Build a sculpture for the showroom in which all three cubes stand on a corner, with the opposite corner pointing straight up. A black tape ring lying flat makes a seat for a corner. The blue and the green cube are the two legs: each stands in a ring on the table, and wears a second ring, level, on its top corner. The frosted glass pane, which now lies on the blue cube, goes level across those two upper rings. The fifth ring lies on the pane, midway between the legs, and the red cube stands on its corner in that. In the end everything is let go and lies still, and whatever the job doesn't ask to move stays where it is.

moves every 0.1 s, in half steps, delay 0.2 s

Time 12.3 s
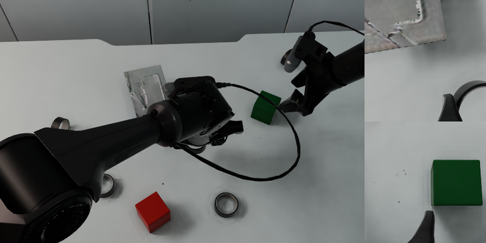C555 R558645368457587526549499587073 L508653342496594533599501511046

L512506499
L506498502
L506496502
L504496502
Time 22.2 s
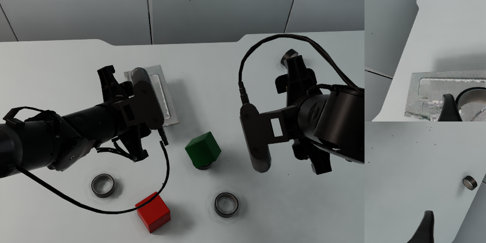C555 R545611333509577563473441576074 L488625348548552571542557430046

R506498500 L590528476471484426490
R506498500 L582538479470486434490
R504498500 L573540481472488440490
L557530488479490455490
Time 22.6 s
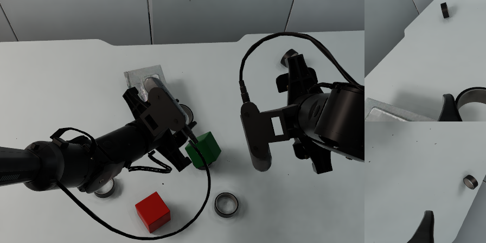C555 R545610333509578562474442577074 L502630344559542569563529428046

L545520491484492465490
L526506498493494478490
L514496501497496488490
L508490503501498492490
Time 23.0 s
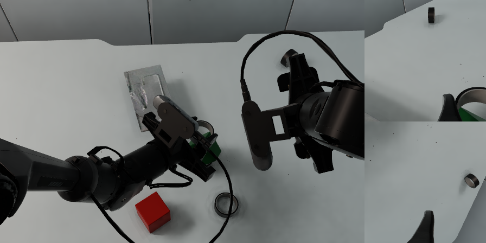C555 R546610333510578562474442577074 L510637342565536567571504429046

L506490502
L504490500
L504492500
L504492500
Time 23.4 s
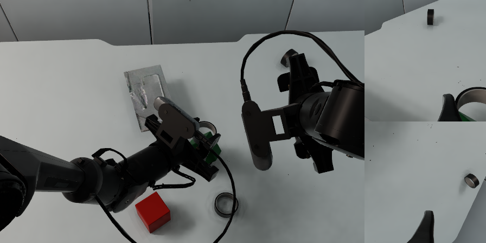C555 R546610333510578562474442577074 L511637342565535567571501430046

L502494500
hold
hold
hold
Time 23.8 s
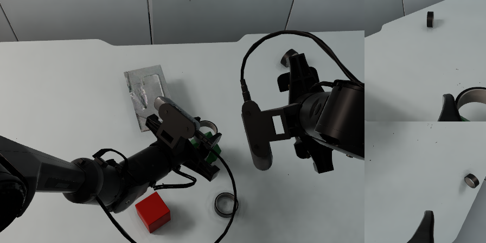C555 R546610333510578562474442577074 L512637342566534567571501430046

hold
L500512498
L500524498
L500534496
L500538498
L498530498
L498522498
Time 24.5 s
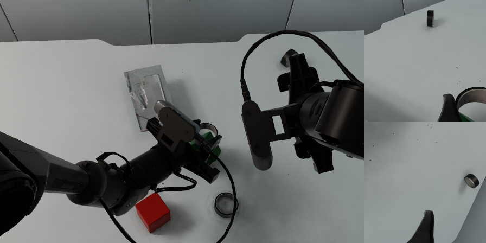C555 R546610333510578562474442577074 L512640341566533568572500430046

L500514500
L500512500
L500510500
L498508500
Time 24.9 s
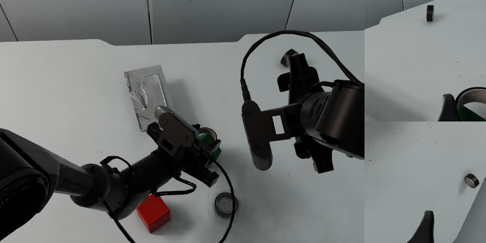C555 R546610333510578562474442577074 L512643341566533568572499430046

L498506500
L498506500
L498508500
L498508500
L500506500502500504526
L500500500500500502526
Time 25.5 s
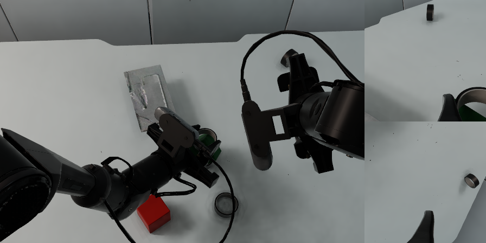C555 R546610333510578562474442577074 L512643341566533568572500430046

L491488491500500502517
L483476481
L460458467
L441444460500496502500
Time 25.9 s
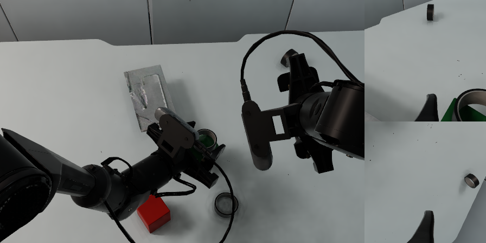C555 R546610333510578562474442577074 L511642341566533568572501430071

L411438456498490502500
L388436459498484500500
R477510515499512512506 L374438460498480500500
R456520527497524522506 L368438459498478500500
